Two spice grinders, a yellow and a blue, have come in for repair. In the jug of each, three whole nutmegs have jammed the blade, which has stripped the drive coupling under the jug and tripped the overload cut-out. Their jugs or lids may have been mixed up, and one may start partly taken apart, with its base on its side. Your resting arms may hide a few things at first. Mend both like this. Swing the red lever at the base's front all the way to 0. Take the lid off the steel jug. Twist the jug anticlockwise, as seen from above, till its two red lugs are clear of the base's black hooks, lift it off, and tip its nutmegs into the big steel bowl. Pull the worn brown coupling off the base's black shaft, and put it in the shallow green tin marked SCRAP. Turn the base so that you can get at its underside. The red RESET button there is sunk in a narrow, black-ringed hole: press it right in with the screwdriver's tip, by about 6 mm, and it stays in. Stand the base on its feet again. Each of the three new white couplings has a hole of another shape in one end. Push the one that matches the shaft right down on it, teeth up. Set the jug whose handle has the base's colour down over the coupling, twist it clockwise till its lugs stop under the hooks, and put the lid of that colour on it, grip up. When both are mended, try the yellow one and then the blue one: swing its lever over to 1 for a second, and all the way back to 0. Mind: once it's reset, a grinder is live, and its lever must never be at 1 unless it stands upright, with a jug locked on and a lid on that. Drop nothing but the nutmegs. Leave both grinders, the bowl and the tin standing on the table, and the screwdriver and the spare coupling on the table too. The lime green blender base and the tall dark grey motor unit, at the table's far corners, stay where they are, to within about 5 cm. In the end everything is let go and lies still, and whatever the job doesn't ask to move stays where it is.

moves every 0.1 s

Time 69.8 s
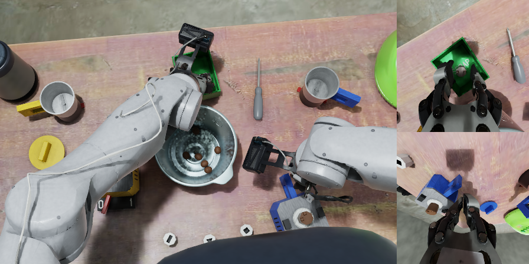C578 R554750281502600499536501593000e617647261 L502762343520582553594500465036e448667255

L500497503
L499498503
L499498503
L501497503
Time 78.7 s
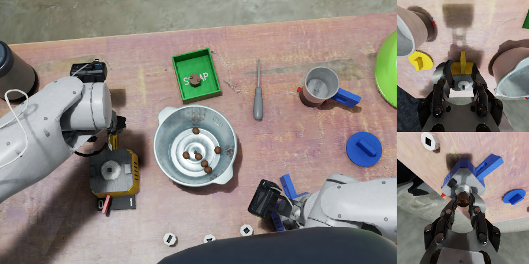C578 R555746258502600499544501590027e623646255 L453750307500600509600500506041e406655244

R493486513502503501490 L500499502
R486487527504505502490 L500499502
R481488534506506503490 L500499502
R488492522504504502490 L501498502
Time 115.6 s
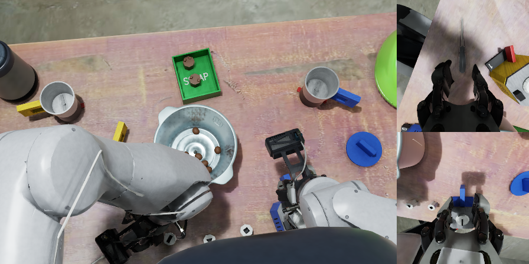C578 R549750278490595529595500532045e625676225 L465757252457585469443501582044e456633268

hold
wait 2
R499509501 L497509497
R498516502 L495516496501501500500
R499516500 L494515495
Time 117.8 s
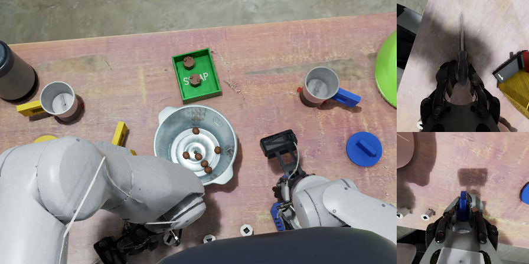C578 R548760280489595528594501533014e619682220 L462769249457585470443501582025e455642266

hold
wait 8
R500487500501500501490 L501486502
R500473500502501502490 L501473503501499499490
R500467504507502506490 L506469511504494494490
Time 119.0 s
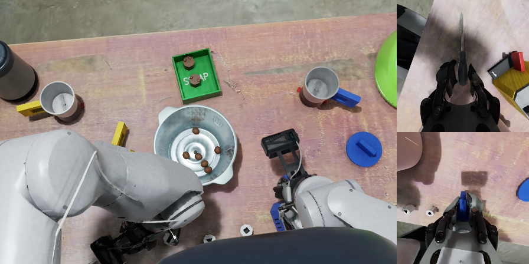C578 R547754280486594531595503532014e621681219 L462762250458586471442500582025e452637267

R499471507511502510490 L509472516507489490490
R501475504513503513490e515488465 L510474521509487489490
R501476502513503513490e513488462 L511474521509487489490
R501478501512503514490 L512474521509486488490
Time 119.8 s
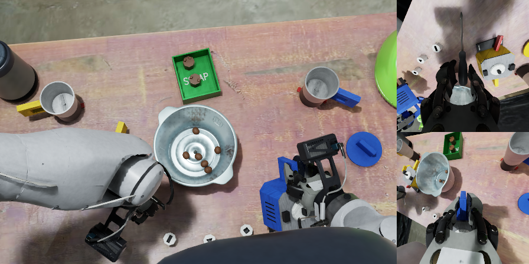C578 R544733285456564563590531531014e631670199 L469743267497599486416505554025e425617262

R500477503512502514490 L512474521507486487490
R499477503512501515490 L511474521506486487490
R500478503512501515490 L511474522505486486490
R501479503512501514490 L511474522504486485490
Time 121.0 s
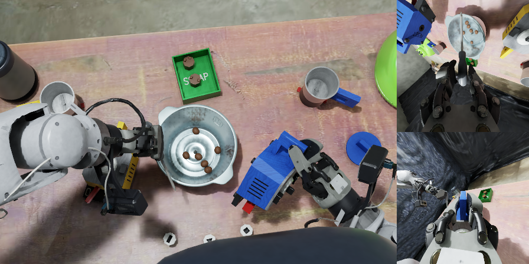C578 R541704290435490575555562555014e626673187 L480714292552584515415552508025e396616241

R498475507512498516490 L509476522499488484490e487513487
R498474507513498516490 L510476522499489483490e489514489
R498474507513497516490 L510476521498489482490
R498474507512497517490 L509476521498489483490
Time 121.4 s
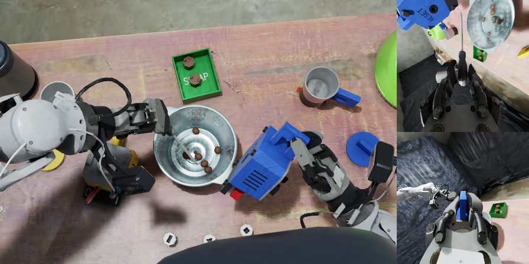C578 R540693292438461568535563569014e619682190 L485703302569568525431572493025e392620237

R498473507512497517490 L509476522498489483490
R498483505508499510490 L510478519498490484490
R499493503503500503490 L509483514498492487490
R500498501 L507488509499495490490
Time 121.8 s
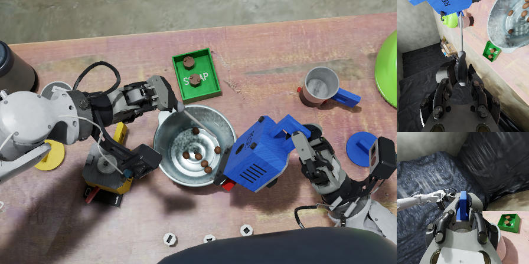C578 R539688293442449563527561575014e615686193 L488694309578553533449584484025e391623236

R500498500e508496507 L508495502499497495490
R500498500e509495508 L509501497
R499498500 L510502494
R500498500 L509502494
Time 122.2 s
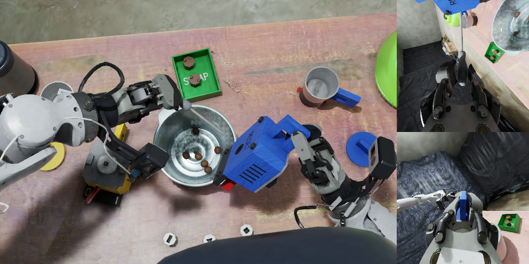C578 R539688293442448563527561575014e616685195 L491694309578552535451586482025e391624236

R500498500 L508501495500500498490
R500498500 L508501495
R500498501e507496507 L508502495
R500497501e508495508 L507501495
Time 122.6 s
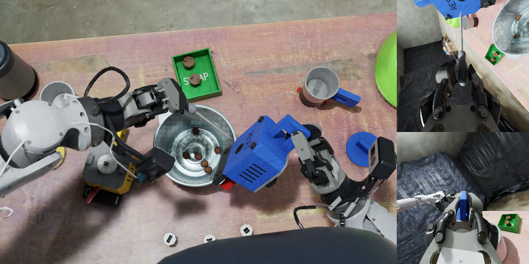C578 R539688293442448563527561574014e617685196 L493695308579551536452586482025e392625237

R500498500 L505500497
R500498500 L503500499
R500497500 L502500499
R500497500
R500497500
R500497500
R500497500
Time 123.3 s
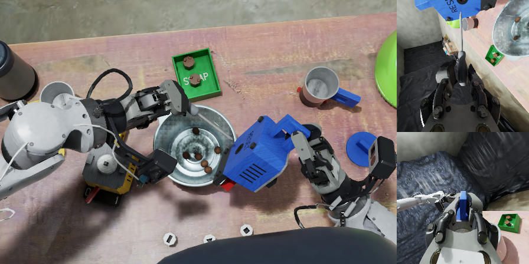C578 R539688293442448563527561575014e618684197 L494695307579551535453586482025e392625237

R501498500
hold
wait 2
L501501498
L502503496
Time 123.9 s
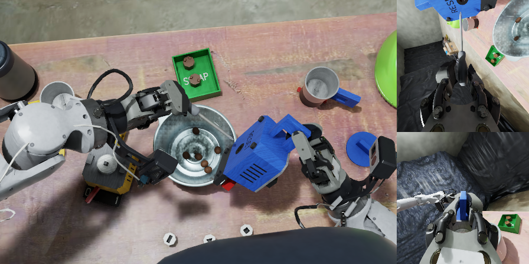C578 R539688293442448563527561575014e618684197 L494695307579550535453587482025e392625237

L502503495
L503504495
L504504496
L504504496
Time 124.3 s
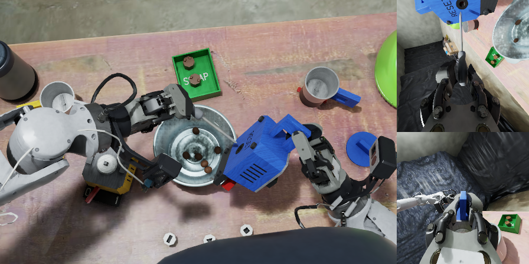C578 R539688293442448563527561575014e618684197 L496696306579550535453587482025e392626237

L502502497
L500502498
L499502499
L499502499
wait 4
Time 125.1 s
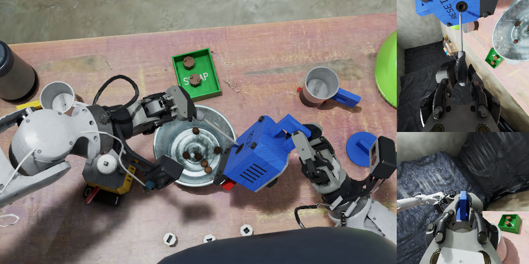C578 R539688293442448563527561575014e618684197 L496696305579550535453587483025e392626238

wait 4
L499501500
hold
hold
L502500498
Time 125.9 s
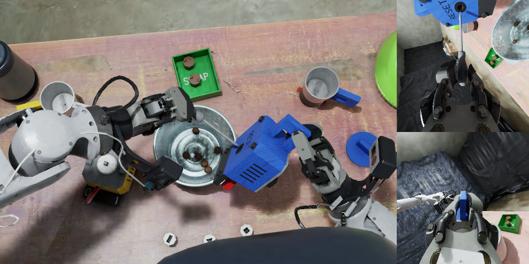C578 R539688293442448563527561575014e618684197 L496697305579550535453586482025e392626238

L504501497
L505502495
L504502496
L503501498
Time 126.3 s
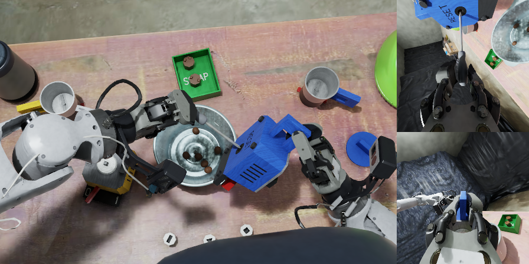C578 R539688293442448563527561575014e618684197 L497697304579550535453587482025e392626238

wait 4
L499500500
hold
hold
hold
L501501498
L504502496
L504502496
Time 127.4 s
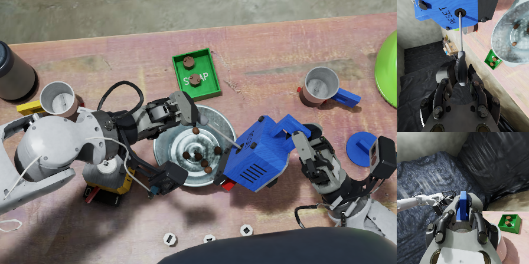C578 R539688293442448563527561575014e618684197 L498698303579550535453586482025e392626238

L505502496
L505502496
L505502496
L503501496
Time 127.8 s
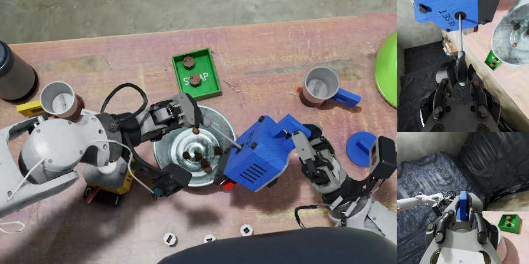C578 R539688293442448563527561575014e618684197 L499698302579550536453587482025e393627239

L502501497
L502501498
L502501498
L501500498
L501500498
L501500498
L501500498
L501500498
L501500498
L501500498
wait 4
L491497506
L481493513
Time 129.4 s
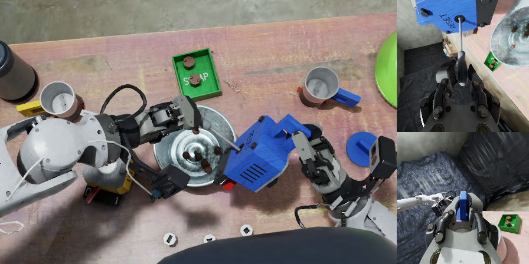C578 R539688293442448563527561575014e618684197 L498698302580550534453586482025e392626238

L474490520
L472490522500499501490
R500507502497501495490 L472502509497500502490
R501514504493502491490e515487503 L471514498494500503490
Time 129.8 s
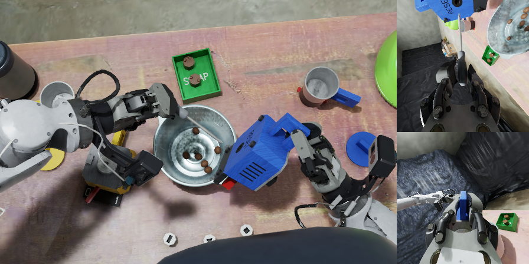C578 R540689294441452565530562573014e619683197 L488698305579553531451585479024e390625234

R502516503492502489490e517485502 L471520491492499504490
R501517501493501489490 L472520491492499504490
R501517502493501489490 L472520490491500504490
R503516503493501489490 L471521490491500505490
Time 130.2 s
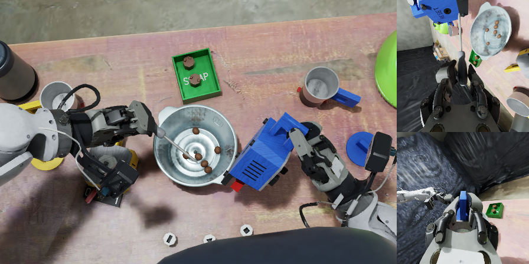C578 R540696296437469571542563565014e625678198 L477706298577560522447579469024e388625231

R502509501496500493490 L481512496496499503490e496505493
R502510501495501493490 L481512496496499503490e496506493
R502514503493502491490 L477517491493500503490
R502515503493501489490 L471522489491500504490
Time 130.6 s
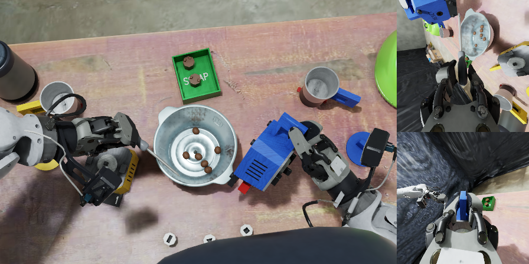C578 R541701297435483574551562559014e628675198 L469712294574565515444573462024e387626228

R501509501496500493490 L481514494495499503490
R501509501496501493490 L481514494495499504490
R502514502494501491490 L477518491493500505490
R502516503493501490490 L470523489491500505490
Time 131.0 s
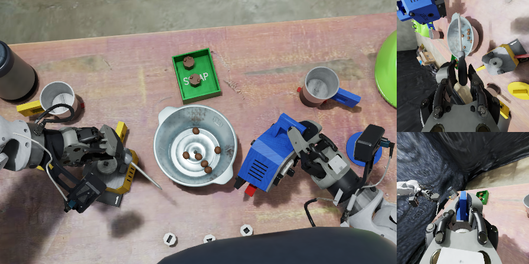C578 R541706299435496576560559554014e630672199 L461719289571570508440566455024e386627228

R502509502496500493490 L481515494495499503490
R501509501496500493490 L481515493495499504490
R502514503494500491490 L477518490493499505490
R502516503493500490490 L471523488492499506490
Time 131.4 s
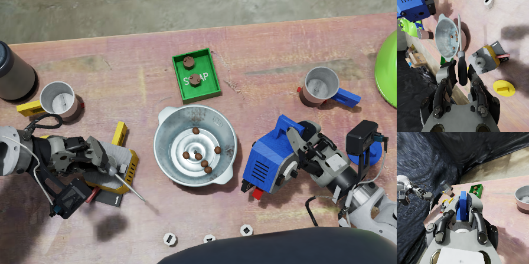C578 R542712299436510576567556549014e631670200 L453726284567574501437558449024e386628227

R502507503496500493490 L481515493495500504490
R502507503496500493490 L482515493495500504490e500507499
R502512504494500491490 L477518490493500505490e500508499
R502515504493500489490 L472523487492499506490
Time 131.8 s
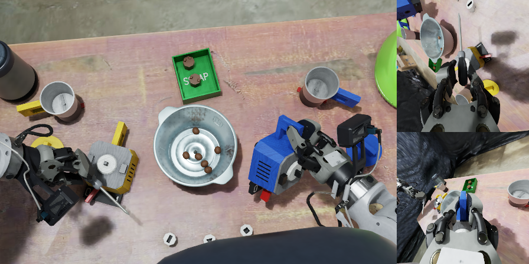C578 R543717301438524575574551545014e632669202 L445733279563577493433549444024e386630228

R501508502496500493490 L482514494496499504490
R500508502496499494490 L482515493495499504490
R501513503494499491490 L477518490493499505490
R502515504493499489490 L471524486492499507490
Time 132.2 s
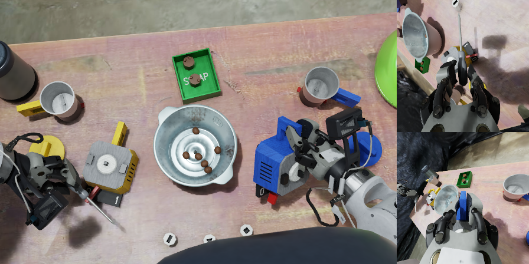C578 R543722302442537572579545541014e632669204 L437739274558580486431540440024e387631229

R501507503496499494490 L481515492495499504490
R501508503496499494490e497505503 L481515492495500504490
R502514503494499491490e496507505 L477518490494500506490
R502514506493500490490 L472523486493499507490
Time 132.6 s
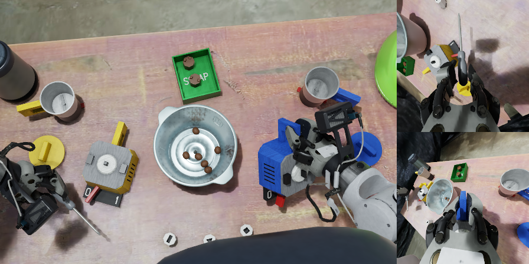C578 R544727303446549568584538539014e631670206 L429746269553582479429530436024e389633231

R501507504496500494490 L482515492495499505490
R500508504496499494490 L481515492495500505490
R502514503493498491490 L477518490494500506490
R502516505493498490490 L470524485493499508490
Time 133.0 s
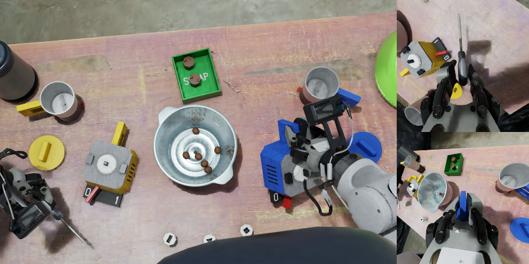C578 R545731303450559563587533538014e630672210 L422751265549583473427521434024e390636233

R501508505496499494490 L481515491496499505490
R501510505495499493490 L482515491496500505490
R503516504492499490490 L478519490494500506490
R502515505493499490490 L476521488493500506490
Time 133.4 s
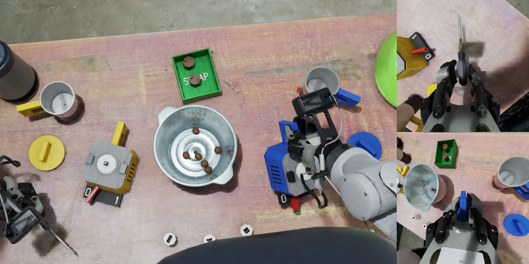C578 R546737305458571556590523537014e627675216 L413759259542584465426508433024e393641236

R501517507492498489490 L480521491495499505490
R502522507489497487490 L484522493497499504490e509521502
R503523509487496486490 L491521496498500503490
R502521510488496486490 L497519500
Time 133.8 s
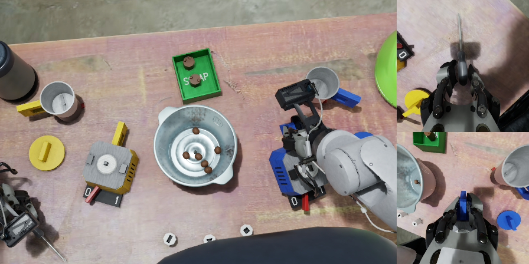C578 R547746306471586542591511539014e622678226 L408767256538584461426502432024e397648238

R502521510489497486490 L500511503
R501520508490497488490 L499504501
R500513506493498493490 L499502501
R500511504496499496490 L499502502
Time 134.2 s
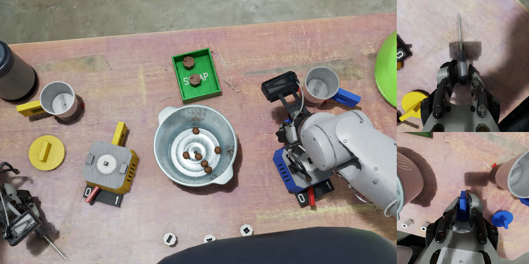C578 R548753309483594531591503542014e615681235 L408769256538583460426502432024e398650238

R501512502497499496490 L499502502
R501513500497499496490 L499502501
R500509501498500498490 L499502501
R501508500 L499502501
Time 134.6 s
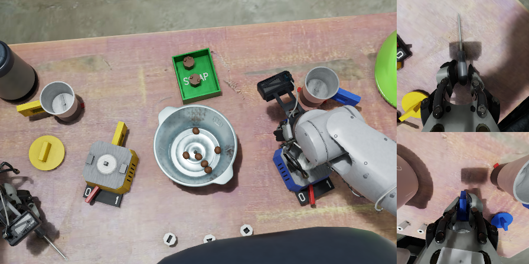C578 R548756310486595528591501542014e612682237 L408769256538583460426502432024e398650238

R501508499 L499502501
R501509498 L499502502
R501510497 L499502502
R501510497 L499502501
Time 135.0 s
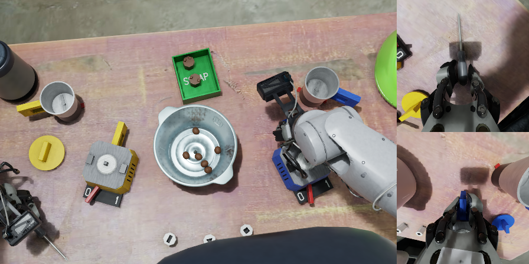C578 R548758310486595528591501542014e611682237 L408769256538583460426502432024e398650238

R501508498499500499531 L499502501501500500523
R501505498499500499531 L499502501501500500523
R501503498499500499525 L499502501501500501519
R502503498499500499508 L499501503
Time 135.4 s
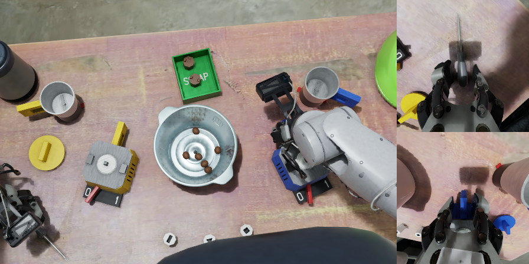C578 R548759310486595528591501542043e611683237 L409769255538583460426502432045e398650238

R502503498 L499500503
R502503498e498504496 L498500504
R502503498e498504496 L498500504
R501504497 L498500503
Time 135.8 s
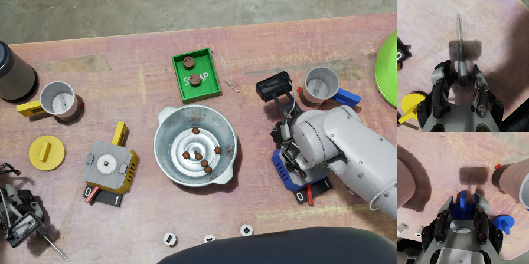C578 R548759310486595528590501543044e610683237 L408769256538584461426502432045e398650238

R502504496 L499499503
R502504497 L499499502
R502503498
R502502499
R501502499
R501502499
R501502499
R502502499
R502502499
R501501499
hold
R501501499
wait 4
R502485496 L497485503
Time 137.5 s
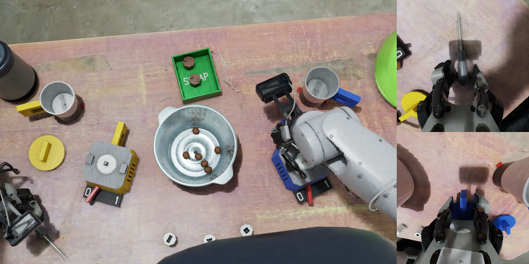C578 R548759309487595527591501542044e611683236 L408768256538584461426502432045e397649238

R503469492 L494469507
R499464487502495504500 L502469506501495499500
R497468483503491506500 L514477501501492498500
R496478476503488506500 L527488494500488496500
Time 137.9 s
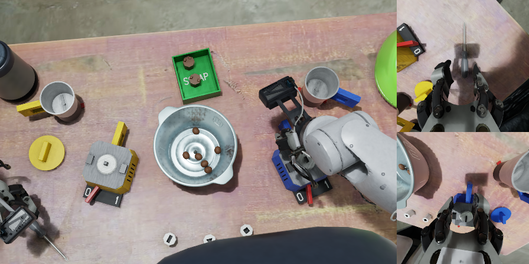C578 R547747303479594527586505550044e618679233 L410758258542584465432503426045e392641234

R494483473503486507500 L535495494500485494500
R496490478502490506500 L528499492499489495500
R497493478503491505500 L528501490499489496500
R493494474504488507500 L533501491499486496500
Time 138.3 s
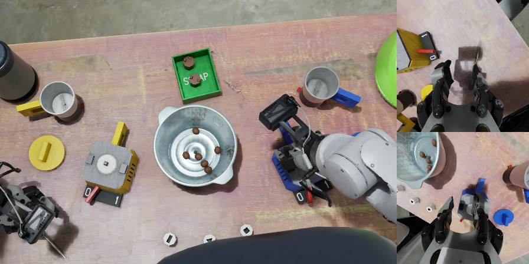C578 R544742294465590527576511564044e625674227 L423757257553581475448508415045e388640229

R494496476503490505500 L529500490498489496500
R496499476503491505500 L528500490498489495500
R491499472505488507500 L533500491499487494500
R495501475503490505500 L528501489498490495500
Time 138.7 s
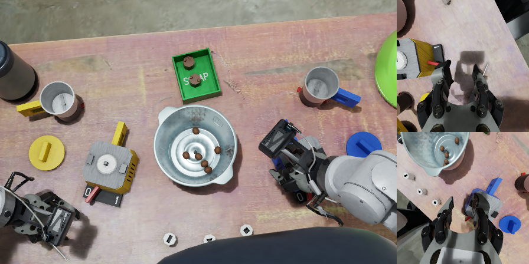C578 R540741284452584525564513575044e631669221 L435757254562577484463510407045e386641224

R495502474503490505500 L529500490497490495500e496508487
R491501471505489507500e510487484 L533500491497487494500e496510486
R494502472503491506500e508490486 L529500490497489494500
R494503473503491506500 L528501489497490494500
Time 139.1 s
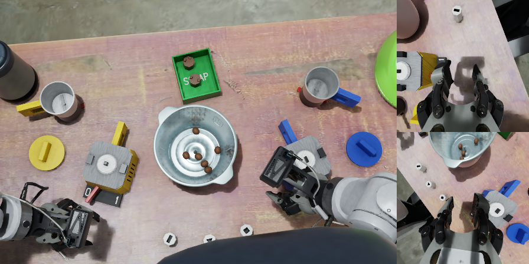C578 R537741274441578523552514584044e634664217 L447757253570571492479510403045e386644220

R493503473505489507500 L533501491497488493500
R494505475504490505500 L528501489496490494500
R495510476504491505500 L528501489496490494500
R493512476506490508500 L534500491497488492500
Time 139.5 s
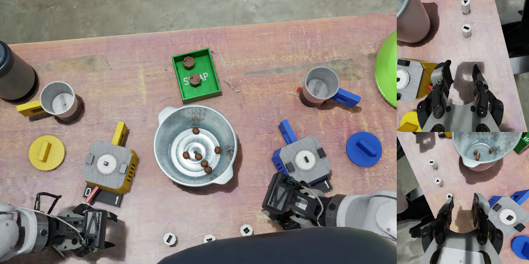C578 R534742267432570520539512591044e636662214 L456757252575566501494508401045e386646218

R496513478504492506500 L530500489497491493500
R497517480504492505500 L528501488496491494500
R495518482505492506500 L529501491496490494500
R495519482504493506500 L529501489496491494500
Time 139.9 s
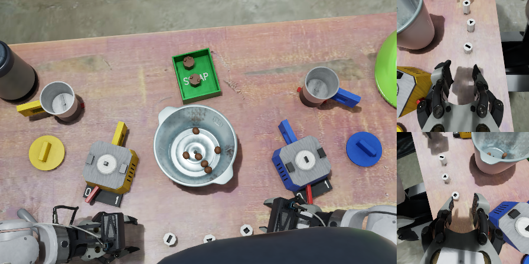C578 R532748258422561516525507597044e635664212 L470757250581558512512505401045e387651217

R497511489502496504500 L517501492498495496500e502510494
R497510492502497503500 L514500493498496497500e501509493
R496509492503496504500 L514501494498495497500
R496510491502496504500 L515500494498495497500
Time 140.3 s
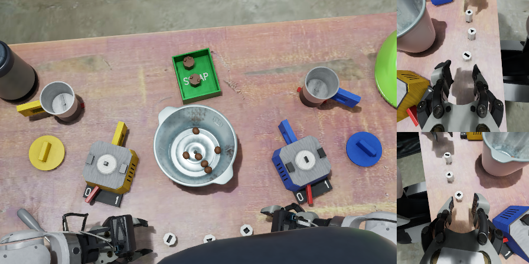C578 R532752255419557514520504598044e634666211 L475756249582555517518503402045e388654216

R497508493502497503500 L513501494498496497500
R498507495502498502500 L510500495498497497500
R498505495501498502500 L509500495498497498500
R498505495501498502500 L508500496499497498500
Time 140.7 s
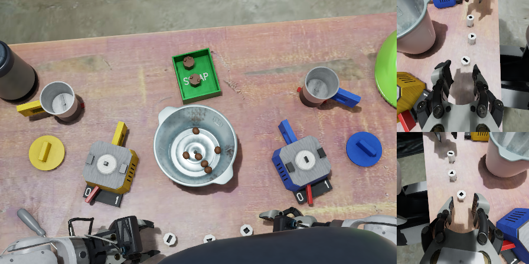C578 R531755253416553513516502599044e633668211 L479756248583552520524501403045e388656215

R498505495501498502500 L509500495499498498500
R498505496501498502500 L509501495499498498500
R498503497 L507500496
R498501500 L504500496
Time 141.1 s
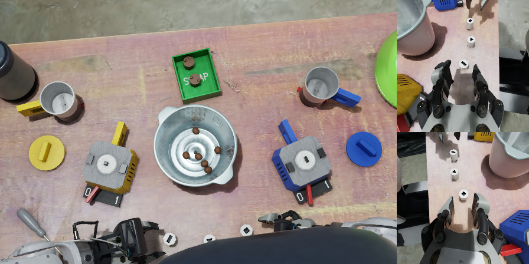C578 R531757251415551511514501599044e632670211 L481756247583551523526500403045e389657215

L502500498
L501501498
L501501498
L500501498
hold
L501500498
L501500498
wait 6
R496507501 L504508501
R492513502 L507514501
